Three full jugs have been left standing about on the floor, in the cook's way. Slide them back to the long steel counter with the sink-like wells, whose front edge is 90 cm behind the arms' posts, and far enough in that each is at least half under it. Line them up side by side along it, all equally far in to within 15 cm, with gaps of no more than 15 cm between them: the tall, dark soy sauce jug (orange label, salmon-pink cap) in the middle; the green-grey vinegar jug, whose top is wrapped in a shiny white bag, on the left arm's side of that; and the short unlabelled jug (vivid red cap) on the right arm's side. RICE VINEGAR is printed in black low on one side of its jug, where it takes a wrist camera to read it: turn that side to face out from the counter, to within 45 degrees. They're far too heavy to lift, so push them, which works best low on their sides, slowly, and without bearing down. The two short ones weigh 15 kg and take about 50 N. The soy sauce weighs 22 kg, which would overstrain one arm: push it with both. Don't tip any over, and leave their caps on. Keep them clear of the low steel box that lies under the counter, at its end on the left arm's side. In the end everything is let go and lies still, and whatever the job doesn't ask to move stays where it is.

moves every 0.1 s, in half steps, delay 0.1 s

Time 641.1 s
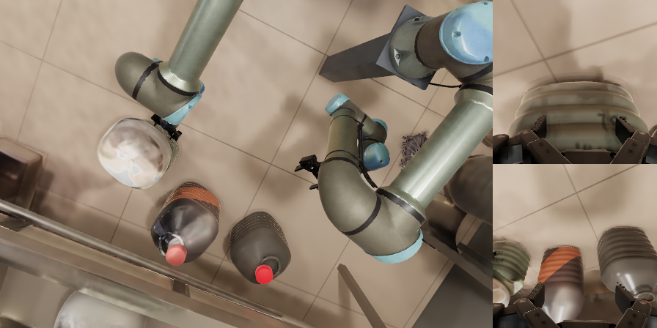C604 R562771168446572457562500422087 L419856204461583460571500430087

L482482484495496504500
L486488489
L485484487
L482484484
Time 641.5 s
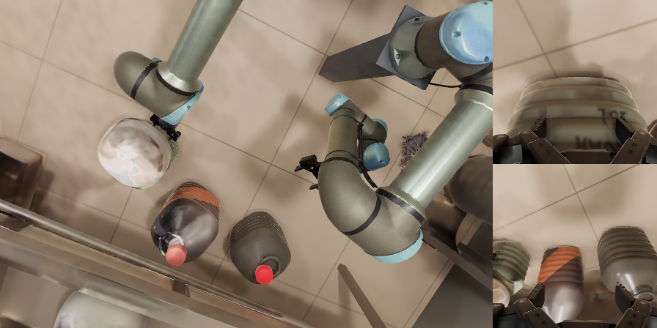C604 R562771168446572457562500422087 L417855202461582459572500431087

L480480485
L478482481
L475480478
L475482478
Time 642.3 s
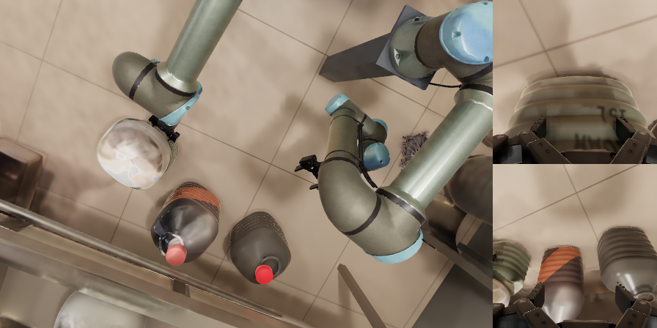C604 R562771168446572457562500422087 L417855202461583460572500431088

L475476478
L475476478
L477476478495498502500
L471474474495498502500
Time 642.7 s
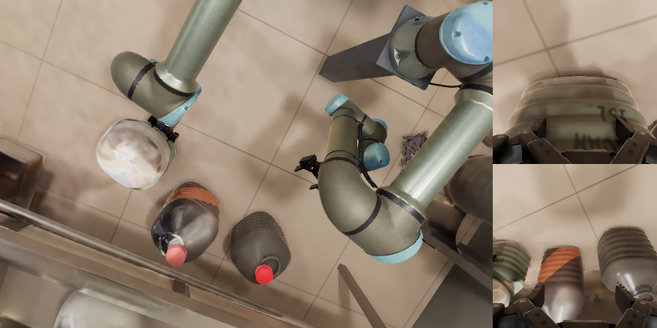C604 R562771168446572457562500422087 L416854202462583460573501432087

L471476474
L462470464495498504500
L464474470495496502500
L467472471495498504500
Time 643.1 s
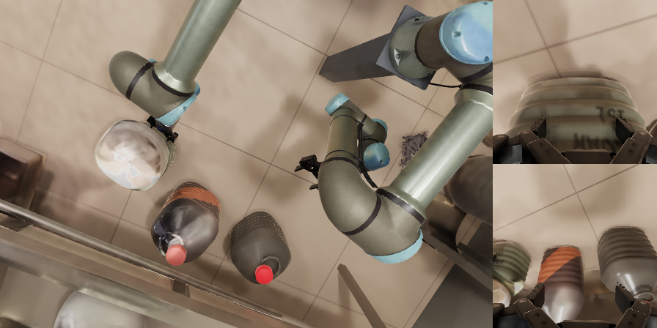C604 R562771168446572457562500422087 L415854201462583459574500432087

L464476470495496504500
L467474471495498504500
L465478472497496503500
L500500500500500500500
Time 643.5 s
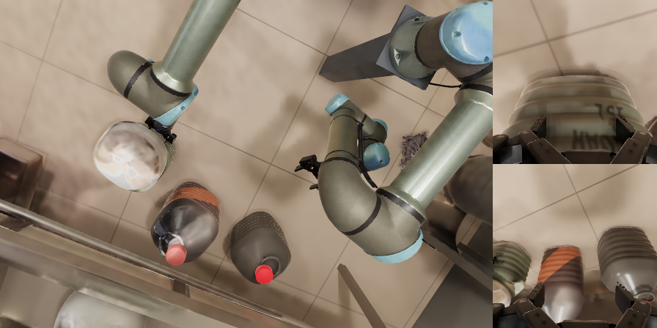C604 R562771168446572457562500422087 L414853200463583458575500433087

L500500500
L507500506
hold
hold
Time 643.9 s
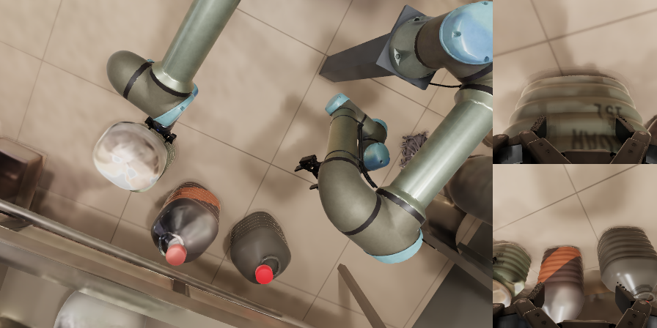C604 R562771168446572457562500422087 L414853200463583458575500434087

L494492496498500501500
L484484490496498502500
L483482488
L483486488
L485486487
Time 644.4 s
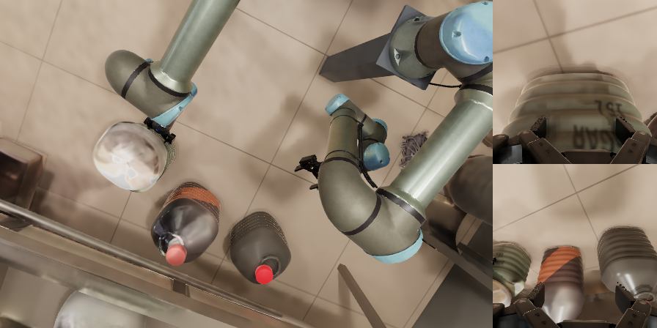C604 R562771168446572457562500422087 L413852200463583457575500434087

L483482486
L482480484
L478480479
L475478478
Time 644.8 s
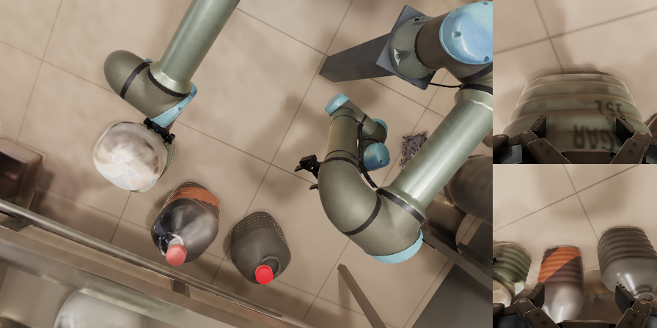C604 R562771168446572457562500422087 L413851200463583457575500434087

L474480477
L473476475
L472480473
L470474472
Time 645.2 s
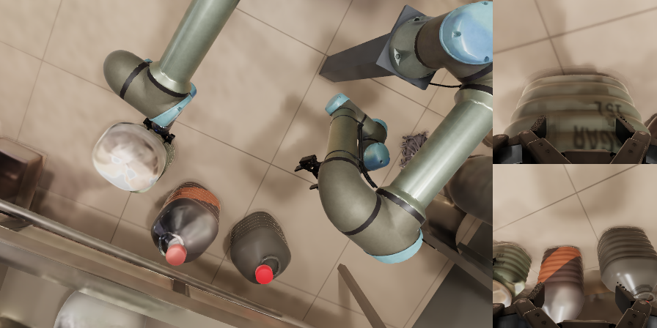C604 R562771168446572457562500422087 L412851199464583458576500434087

L471478474
L500500500500500500500
L500500500
L506504504
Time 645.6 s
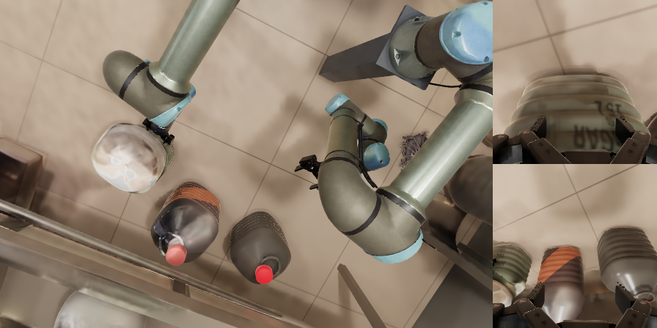C604 R562771168446572457562500422087 L412851199464583458576500435087

L504504500
L503502501
L494492496497498503500
L484484490494496505500
